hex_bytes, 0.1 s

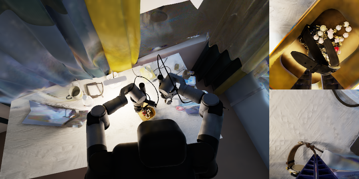R 250 1253 421, 18 98 8, 90 -20 38, 4. L 28 1289 349, 17 98 -9, -23 -5 -97, 18. Camera 1308, -1 93 36, 100 1 0

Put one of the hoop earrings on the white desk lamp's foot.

800800800800800800FFF8097FF7FF7FB806800D77
